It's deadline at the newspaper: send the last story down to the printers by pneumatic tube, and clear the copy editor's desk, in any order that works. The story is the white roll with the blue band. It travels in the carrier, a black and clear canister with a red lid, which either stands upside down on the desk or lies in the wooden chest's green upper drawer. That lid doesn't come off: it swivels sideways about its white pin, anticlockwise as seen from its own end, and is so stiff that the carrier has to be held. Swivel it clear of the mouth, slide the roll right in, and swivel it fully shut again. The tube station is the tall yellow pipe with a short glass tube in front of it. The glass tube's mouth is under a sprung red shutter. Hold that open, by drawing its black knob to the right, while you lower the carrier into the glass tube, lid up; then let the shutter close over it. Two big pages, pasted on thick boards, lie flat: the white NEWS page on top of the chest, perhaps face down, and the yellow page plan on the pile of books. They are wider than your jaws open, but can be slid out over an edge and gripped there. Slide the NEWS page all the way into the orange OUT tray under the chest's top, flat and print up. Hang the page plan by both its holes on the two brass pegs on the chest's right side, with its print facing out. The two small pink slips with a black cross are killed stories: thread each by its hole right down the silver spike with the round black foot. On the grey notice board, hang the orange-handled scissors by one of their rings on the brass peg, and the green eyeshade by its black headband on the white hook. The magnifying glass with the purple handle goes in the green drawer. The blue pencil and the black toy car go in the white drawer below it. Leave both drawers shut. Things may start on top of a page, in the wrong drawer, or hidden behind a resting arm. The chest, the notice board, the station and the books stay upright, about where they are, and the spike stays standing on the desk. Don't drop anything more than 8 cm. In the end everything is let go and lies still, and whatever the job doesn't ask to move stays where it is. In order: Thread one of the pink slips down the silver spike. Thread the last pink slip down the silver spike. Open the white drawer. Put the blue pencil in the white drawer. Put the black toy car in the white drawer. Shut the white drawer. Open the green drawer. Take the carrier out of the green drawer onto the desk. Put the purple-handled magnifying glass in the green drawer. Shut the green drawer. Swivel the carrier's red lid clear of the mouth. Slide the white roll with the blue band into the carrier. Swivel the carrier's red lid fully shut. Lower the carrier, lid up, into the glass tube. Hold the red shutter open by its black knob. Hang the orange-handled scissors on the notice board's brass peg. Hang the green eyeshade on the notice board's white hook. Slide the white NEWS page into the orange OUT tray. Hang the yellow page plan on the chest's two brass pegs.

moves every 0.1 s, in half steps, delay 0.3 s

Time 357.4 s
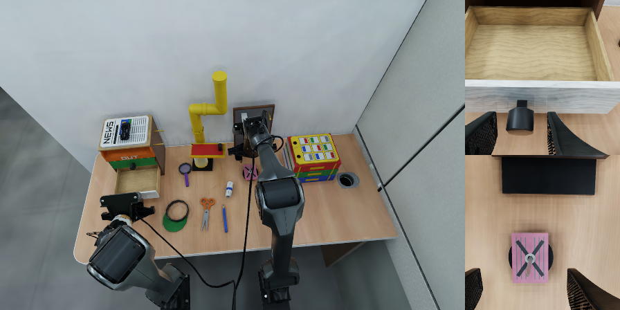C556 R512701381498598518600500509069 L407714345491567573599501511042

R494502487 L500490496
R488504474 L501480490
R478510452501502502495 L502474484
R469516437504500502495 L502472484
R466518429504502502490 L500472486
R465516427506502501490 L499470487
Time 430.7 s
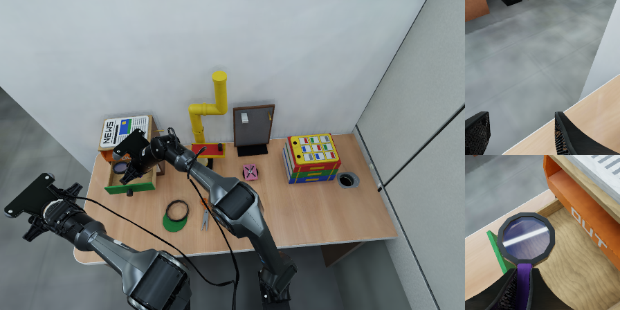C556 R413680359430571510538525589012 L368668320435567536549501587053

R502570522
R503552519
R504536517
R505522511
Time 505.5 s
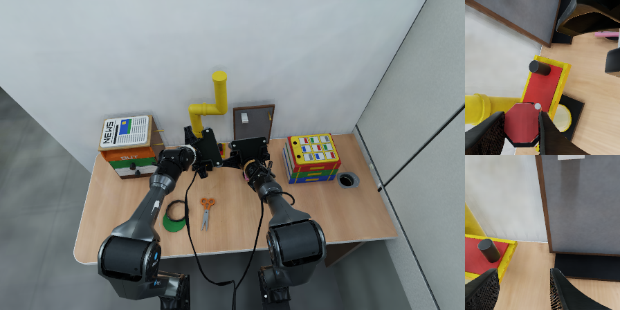C556 R499691382466551579594512533042 L469681380518575563538554425029

R462508511511448495500 L484492520478474462490
R464506507509450496500 L485492521478476462490
R467506505508450495500 L485492521478476462490
R474508500504456495500 L485494521479478461490
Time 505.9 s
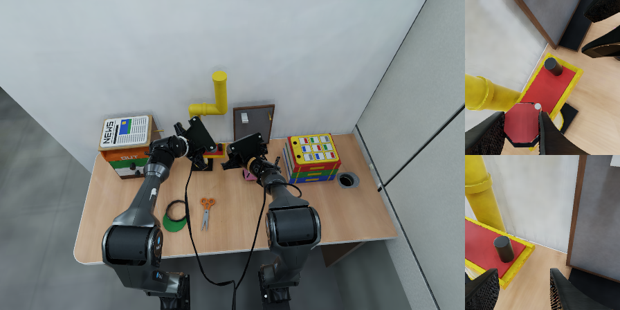C556 R495692385448547571582505557042 L465681384524579557559535427029

R478510495502464496500 L488494522478478459490
R486512493499478498500 L488492522478478459490
R489512490498488501500 L490490521479480461490
R493510493497494502500 L493490512484488472490
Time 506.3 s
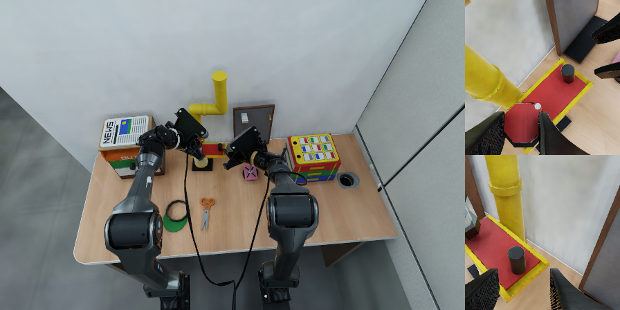C556 R493691387436546562569500572042 L462682388531579552573516433029

R494510494 L497490509488492474490
R494510494 L497490507490492478490
R494510494 L498490508490492478490
R495508496 L498488508490494478490
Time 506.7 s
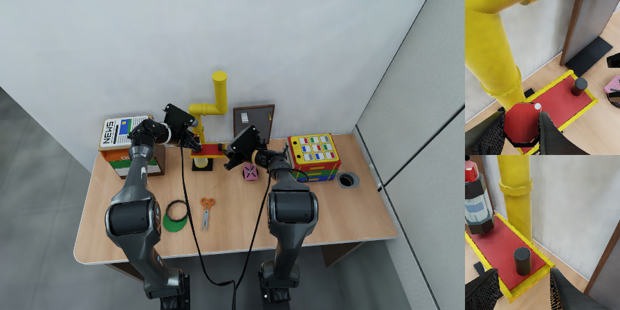C556 R492692387434546560567500574042 L459682392538578549581497441029

R498504497 L497488507490494478490
R498502497 L497488507490494478490
L499488503492496484490
L504488500495500489490
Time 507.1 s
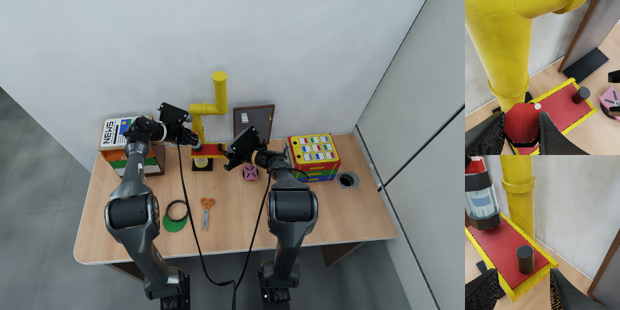C556 R491693387433546558566501575042 L457682394544576547583485446029

L507488496498502494490
L508488495
L508490495
L508490495
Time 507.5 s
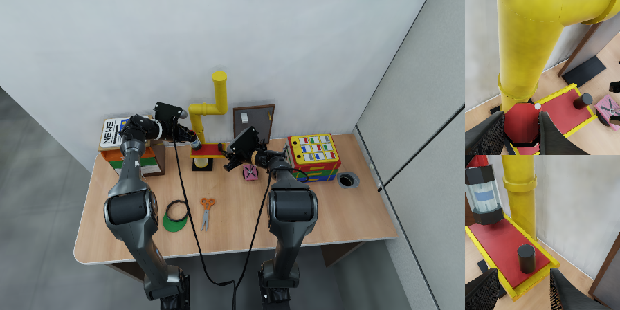C556 R491693387433546558565501576042 L456682395547575546584479450029

L507490496
L505492497
L503494498
L502496499
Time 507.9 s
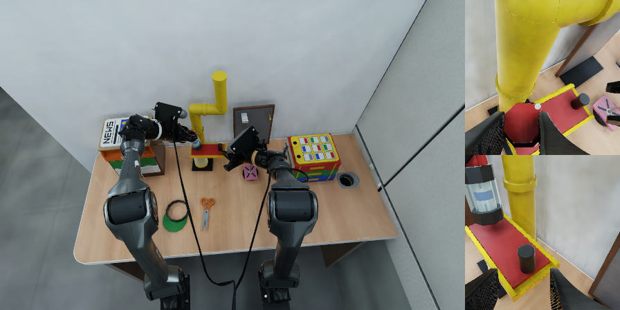C556 R491693387433546558566501576042 L457682394549575546583477449029

L500496500
L500496500
hold
hold
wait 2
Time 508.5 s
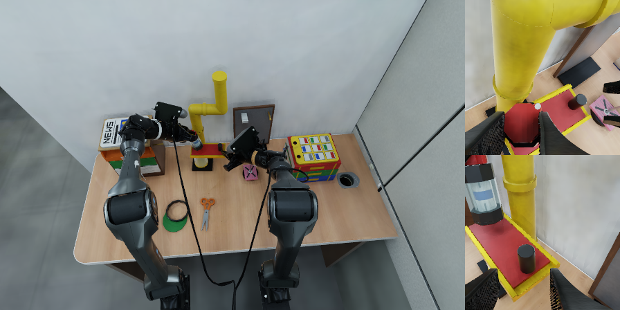C556 R491693387433546558566501576042 L457681394549574546583477449029

hold
R493504504 L500500500500500500504
R488508510
R478516521
R470522531
R473520536
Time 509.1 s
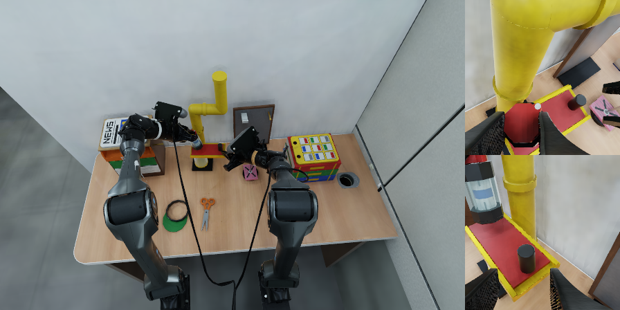C556 R491693386432546557565501576042 L457681394549574546583477449029

R475516535
R485510529
R491506523
R496502517503502498494
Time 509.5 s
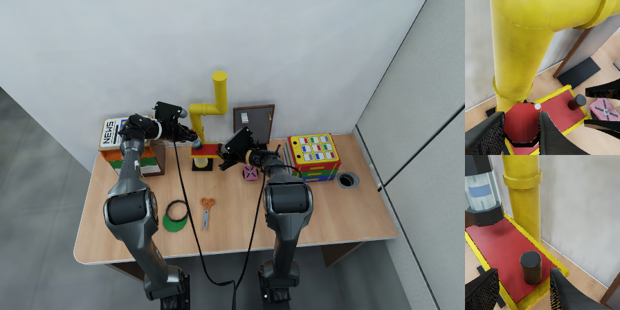C556 R486697390432547556565503576042 L457681394549574546583477449029

R500500514503502498494
R501498513503502498488
R503498512503502498488
R503498512503502498488
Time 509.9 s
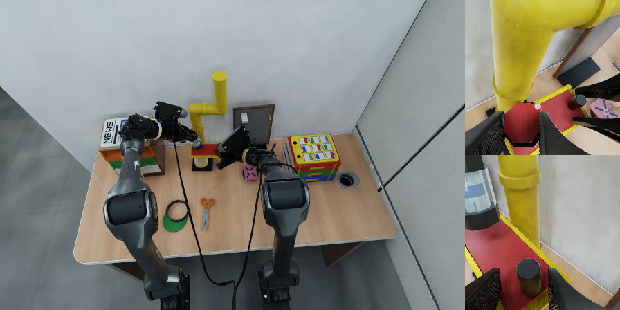C556 R484698391432547557565503576036 L457681394549574546583477449029

R502498511503502498488
R501498509502502499488
R500498504502500499490
R499498503500500500494
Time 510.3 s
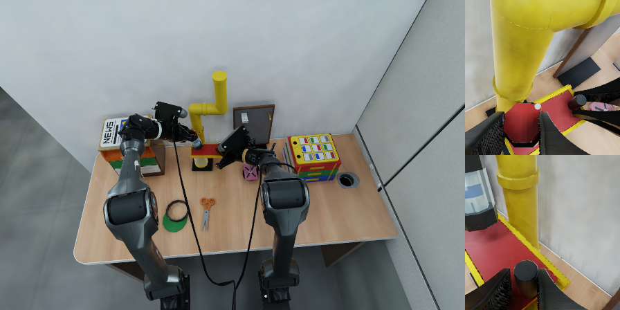C556 R484698392433547558566501575017 L457681394549574546583477449029

R499498503500500500494
R509498503500500500494
R519498504500500500504
R537498502
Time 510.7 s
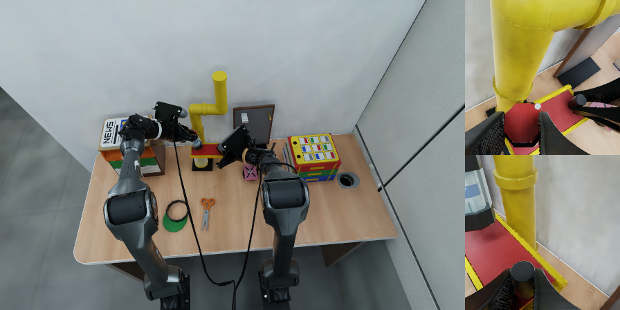C556 R484698392433547558566501575017 L457681394549574546583477449029

R554500498
R557500499 L500502500
R551500498 L500504500
R544500498 L502508499499498498500
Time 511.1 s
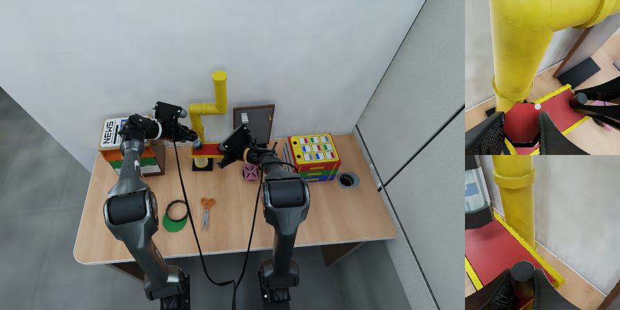C556 R488698392432547557565501576017 L457681394549574546583477449029

R542498499 L500512500498496497500
R541498497 L500518500496496498500
R537498498 L499520498
R532498498 L498520501
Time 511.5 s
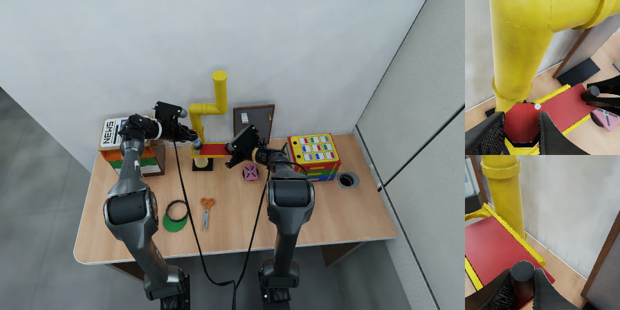C556 R494698392432547557565501576017 L457681394549574546583476449029

R525498498 L498522501
R518498498 L498522501
R513498499 L498524501
R513498499 L498526501
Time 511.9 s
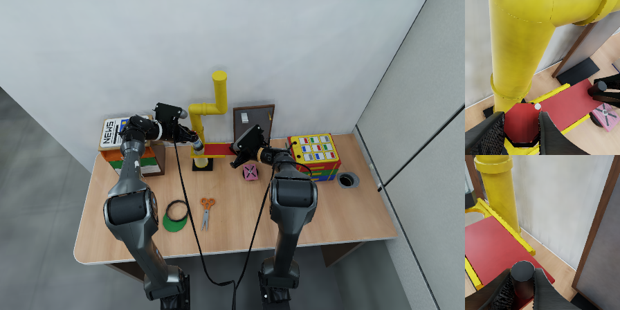C556 R497698392432547557565501576017 L457682394549574546583475450029

R513498499 L498524501
R513498499 L498524501
R511498498 L498522501
R506498498 L498520501
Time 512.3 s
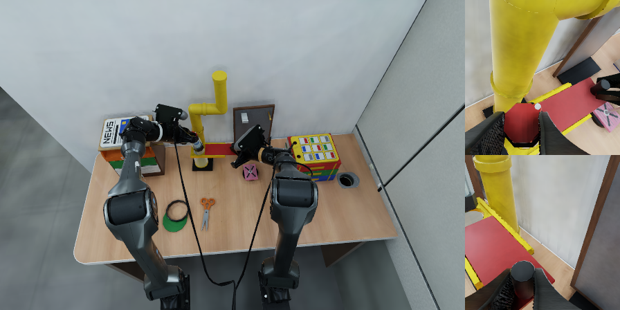C556 R498698392432547557565501576017 L457684394549574546583476450029

L498518501
L498518501
L498516501
L500510500
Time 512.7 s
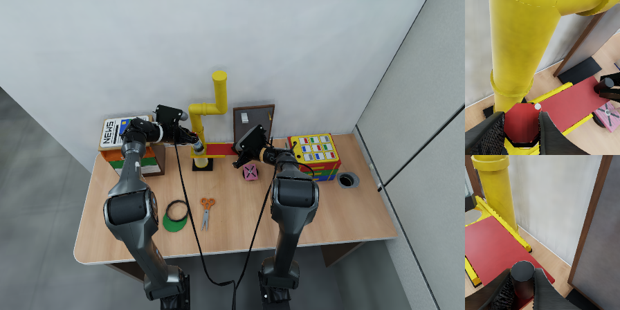C556 R498698392432547557565501576017 L457684394549574546583476450029

L500504500
hold
hold
L498502501
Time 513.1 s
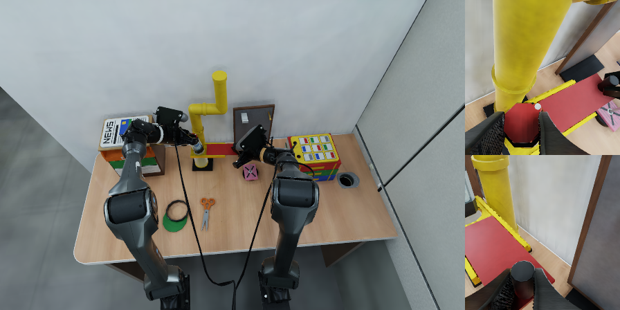C556 R498698392432547557565501576017 L457686394549574546583475451029

L497502502
L494504506
L491504508
L494502506502502506500
L498500504505502511500
L501500502508500516500
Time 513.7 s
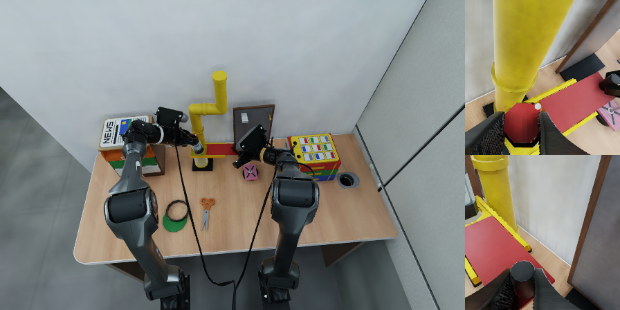C556 R499698392432547557565501576017 L457688394549575545583475451029

L507502500509500518500
L508502497509500521500
L508502497509500521500
L508502497509500518500
